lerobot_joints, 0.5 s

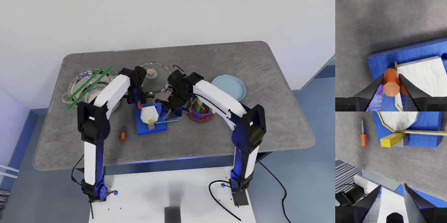R joints 35 106 95 -65 -34 38, 273 3 164, -19 56 -81, -5 -83 -56, 25. L joints -25 125 110 -69 -2 -18, 407 124 72, 7 -1 -100, -10 -99 0, 18. Camera -118 -3 891, 50 -2 -87, -7 -100 -2
{"right_j1.pos": 35.1, "right_j2.pos": 106.2, "right_j3.pos": 94.9, "right_j4.pos": -64.9, "right_j5.pos": -33.8, "right_j6.pos": 38.1, "right_grip.pos": 29, "left_j1.pos": -24.7, "left_j2.pos": 125.4, "left_j3.pos": 110.1, "left_j4.pos": -69.2, "left_j5.pos": -1.8, "left_j6.pos": -18.0, "left_grip.pos": 21}

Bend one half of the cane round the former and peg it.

{"right_j1.pos": 35.1, "right_j2.pos": 106.2, "right_j3.pos": 94.9, "right_j4.pos": -64.9, "right_j5.pos": -33.8, "right_j6.pos": 38.1, "right_grip.pos": 29, "left_j1.pos": -24.3, "left_j2.pos": 125.3, "left_j3.pos": 109.3, "left_j4.pos": -68.7, "left_j5.pos": -1.9, "left_j6.pos": -17.6, "left_grip.pos": 43}
